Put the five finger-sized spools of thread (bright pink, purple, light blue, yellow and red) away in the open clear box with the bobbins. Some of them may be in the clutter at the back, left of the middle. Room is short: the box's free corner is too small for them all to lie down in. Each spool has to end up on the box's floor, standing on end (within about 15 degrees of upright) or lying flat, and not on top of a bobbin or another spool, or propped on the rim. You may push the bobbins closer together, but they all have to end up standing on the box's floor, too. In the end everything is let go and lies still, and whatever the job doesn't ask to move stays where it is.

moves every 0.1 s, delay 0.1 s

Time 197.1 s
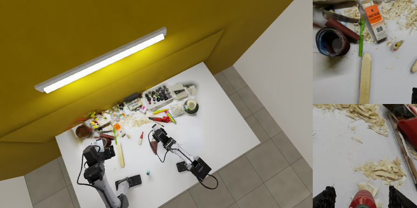C575 R499814280460581544575501567050 L418756247492590543596496526094

R508511494498501498500
R508511494498501498500
R508511494498501498500
R508511494498501498500
R508511494498501498500
R507509495498501498500
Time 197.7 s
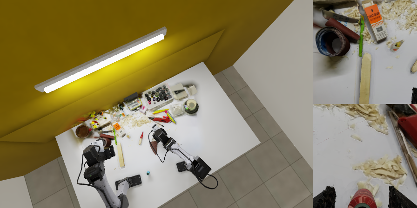C575 R500815279461581544575500567050 L418756247492590543596496526094

R505506497
R505506497
R505506497
R505506497
R504505497
R503504498
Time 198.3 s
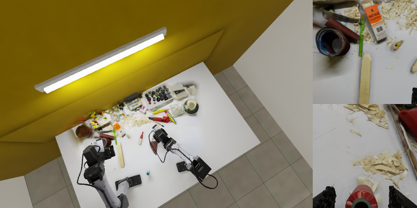C575 R501816278462582543575500566050 L418756247492590543596496526094

R502502499
R502501499
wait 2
R501501500500500500469
R501501500500500500469
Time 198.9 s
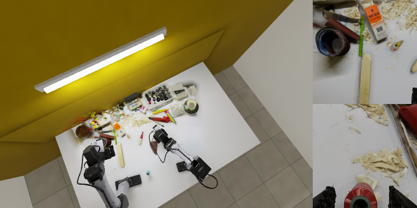C575 R501817278462582543575500566043 L418756247492590543596496526094

R501500500500500500483
R501500500500500500494
R501500500500500500494
R501500500500500500494
R501500500500500500504
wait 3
R500487501500502499500
R500475502500504499500
R499461511500506499500
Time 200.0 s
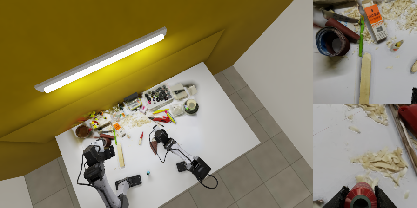C575 R502817278463582543576500565025 L418756247492590543596496526094

R496448519501507500500
R496445534502508500500
R500451542501508499500
R507467546499508497500
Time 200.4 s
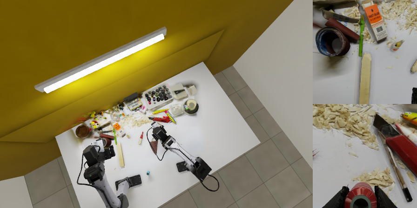C575 R498802285463580547579500561025 L418756247492590543596496526094

R509484544497507495500
R508493539496505494500
R506492539497503495500
R504488541498503496500
